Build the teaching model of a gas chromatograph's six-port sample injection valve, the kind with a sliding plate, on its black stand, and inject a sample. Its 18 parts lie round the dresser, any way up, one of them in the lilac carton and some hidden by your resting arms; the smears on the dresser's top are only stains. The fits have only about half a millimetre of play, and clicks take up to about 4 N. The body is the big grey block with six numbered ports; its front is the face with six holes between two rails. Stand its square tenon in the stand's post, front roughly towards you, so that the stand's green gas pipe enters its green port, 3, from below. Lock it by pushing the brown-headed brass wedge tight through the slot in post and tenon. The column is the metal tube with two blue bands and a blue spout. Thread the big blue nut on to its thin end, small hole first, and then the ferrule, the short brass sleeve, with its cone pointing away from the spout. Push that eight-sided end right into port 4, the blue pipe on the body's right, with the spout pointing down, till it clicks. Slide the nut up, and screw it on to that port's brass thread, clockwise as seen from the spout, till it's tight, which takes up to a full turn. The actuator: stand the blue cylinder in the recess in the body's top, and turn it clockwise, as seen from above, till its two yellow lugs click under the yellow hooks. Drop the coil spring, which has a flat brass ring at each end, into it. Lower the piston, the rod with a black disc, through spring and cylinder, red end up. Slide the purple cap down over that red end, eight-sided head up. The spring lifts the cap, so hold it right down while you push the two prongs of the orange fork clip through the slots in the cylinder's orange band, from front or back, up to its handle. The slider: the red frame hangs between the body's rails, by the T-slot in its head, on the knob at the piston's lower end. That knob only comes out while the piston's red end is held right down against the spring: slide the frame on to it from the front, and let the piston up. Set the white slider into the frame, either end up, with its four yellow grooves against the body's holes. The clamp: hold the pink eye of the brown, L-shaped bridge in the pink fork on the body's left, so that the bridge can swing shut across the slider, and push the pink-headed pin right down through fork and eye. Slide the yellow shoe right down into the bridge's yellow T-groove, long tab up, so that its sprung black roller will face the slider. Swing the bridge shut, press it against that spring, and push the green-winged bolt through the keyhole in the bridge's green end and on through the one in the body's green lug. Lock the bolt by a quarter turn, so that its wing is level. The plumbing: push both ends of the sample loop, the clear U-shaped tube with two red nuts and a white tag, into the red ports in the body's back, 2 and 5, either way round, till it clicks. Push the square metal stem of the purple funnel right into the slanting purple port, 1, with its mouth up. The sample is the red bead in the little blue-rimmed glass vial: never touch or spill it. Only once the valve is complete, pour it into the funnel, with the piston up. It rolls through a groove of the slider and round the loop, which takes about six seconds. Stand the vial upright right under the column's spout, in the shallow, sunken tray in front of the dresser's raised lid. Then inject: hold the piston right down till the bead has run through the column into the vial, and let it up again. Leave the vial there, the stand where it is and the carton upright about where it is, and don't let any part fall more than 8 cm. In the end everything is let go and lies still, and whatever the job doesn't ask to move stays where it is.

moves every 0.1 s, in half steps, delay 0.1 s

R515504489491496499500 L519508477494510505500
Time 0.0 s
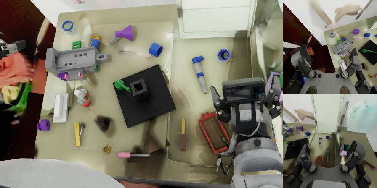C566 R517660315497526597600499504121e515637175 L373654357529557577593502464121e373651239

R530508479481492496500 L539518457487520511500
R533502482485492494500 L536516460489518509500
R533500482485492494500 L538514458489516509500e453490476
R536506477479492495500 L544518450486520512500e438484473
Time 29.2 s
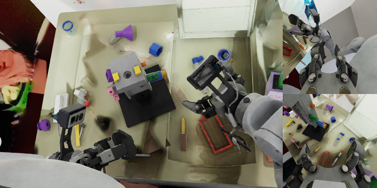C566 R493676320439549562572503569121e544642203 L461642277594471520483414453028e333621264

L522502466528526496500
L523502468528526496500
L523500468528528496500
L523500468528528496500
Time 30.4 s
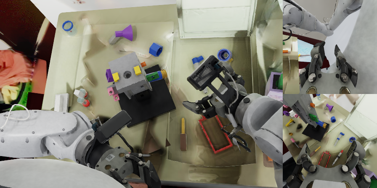C566 R494676320439550562572503569121e544642203 L471645254581479446443451434028e350623282

L500522483531524512500e530458554
L498526482531524512500
L498524479529524514500
L499522477529526514500
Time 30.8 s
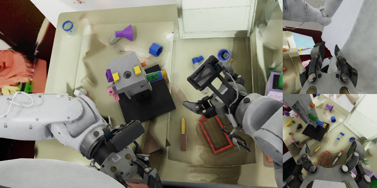C566 R494676320439550562572503569121e544642203 L471650250571499430436459435028e356616291

L500518480529526511500
L500520480529526511500e549450545
L497522480529524511500e553444546
L496524482531526512500
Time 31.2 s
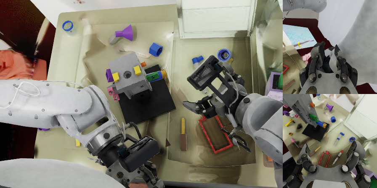C566 R494676320439550562572503569121e544642203 L471655245557520420428466440028e364609299

L497526488531524515500
L498528496532522513500
L494532508532522513500
L494536518532520513500
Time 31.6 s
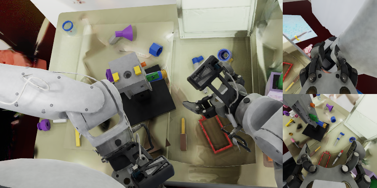C566 R494676320439550562572503569121e544642203 L470661243540543419421471445028e375599305

L496542536534516515500
L493546547534516515500e555448513
L493548554535514513500e553448509
L491550560537514514500
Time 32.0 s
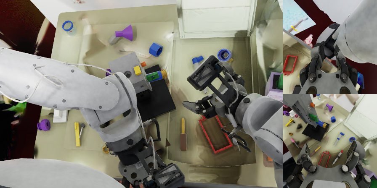C566 R494676320439550562572503569121e544642203 L468670250525564428418475449028e385591308

L495530538523508509500
L497528538523508506500
L494542550530512509500
L499528536521508508500
